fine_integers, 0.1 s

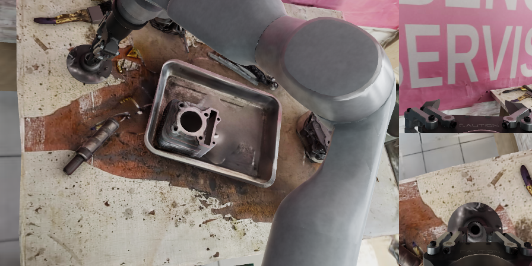R 608 -119 78, 4 25 -97, 98 -20 -1, 24. L 419 311 253, 92 -29 -25, -29 -96 1, 101. Camera 146 -2 847, 33 -38 -86, -13 -92 36
60791,-11852,7839,-22925,-18653,-2834,2420,41904,31149,25330,23172,-3389,17936,10100

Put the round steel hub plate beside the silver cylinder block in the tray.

60131,-14933,9436,-22490,-19134,-2958,0,41904,31149,25330,23172,-3389,17936,10100
